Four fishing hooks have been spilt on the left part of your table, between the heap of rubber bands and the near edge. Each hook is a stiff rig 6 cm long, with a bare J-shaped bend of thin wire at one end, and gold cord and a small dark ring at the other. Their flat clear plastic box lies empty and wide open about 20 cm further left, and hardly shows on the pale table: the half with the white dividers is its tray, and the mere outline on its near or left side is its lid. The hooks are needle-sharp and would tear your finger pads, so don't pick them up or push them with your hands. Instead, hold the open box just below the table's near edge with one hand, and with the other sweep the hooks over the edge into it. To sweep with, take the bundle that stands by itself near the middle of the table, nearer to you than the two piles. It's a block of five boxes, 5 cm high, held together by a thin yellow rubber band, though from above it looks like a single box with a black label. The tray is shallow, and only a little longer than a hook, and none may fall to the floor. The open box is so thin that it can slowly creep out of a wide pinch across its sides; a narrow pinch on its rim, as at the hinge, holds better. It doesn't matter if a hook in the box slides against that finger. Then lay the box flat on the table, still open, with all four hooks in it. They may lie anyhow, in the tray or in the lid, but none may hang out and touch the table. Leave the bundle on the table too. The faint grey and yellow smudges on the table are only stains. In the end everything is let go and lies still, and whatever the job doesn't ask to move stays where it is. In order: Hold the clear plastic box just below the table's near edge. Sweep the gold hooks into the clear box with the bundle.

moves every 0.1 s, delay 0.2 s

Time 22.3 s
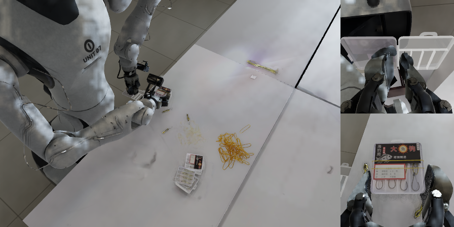C555 R492734441539547579590498456073e412681342 L455751459506598481580484442005e487637519

R493506502
R490503504
R485503506
R484504505
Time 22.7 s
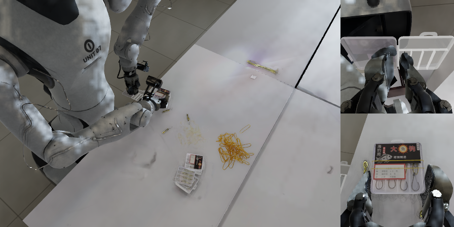C555 R490735442540547579590498456073e410682342 L455751459506598481580484442005e487637519

R488504504
R489503503
R490503503499501500490
R490503503
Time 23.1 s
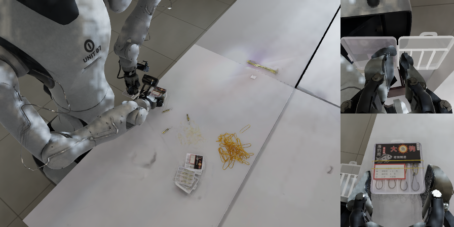C555 R486735444540548578589498455073e407683342 L455751459506598481580484442005e487637519

R490503503
R491503502
R490503502499501501490
R490503502
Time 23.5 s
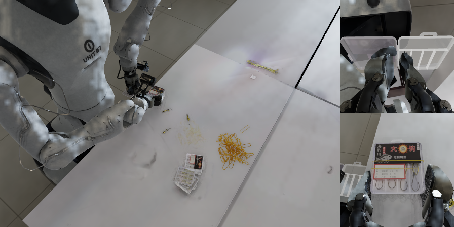C555 R484736445541548578589498455073e405684342 L455751459506598481580484442005e487637519

R491503503
R494503501
R497503500
R498503499
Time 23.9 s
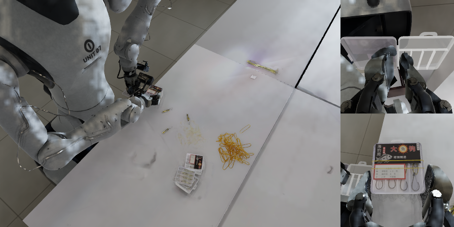C555 R481736446541548577589499454073e404684342 L455751459506598481580484442005e487637519

R498503499
R498503500
R498503500
R498502500
R498502500
R498502500
R499502499
R499502499
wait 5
R495501502500497500490
R490501506500494500490
R488501507500493500490
R488501507500493500490
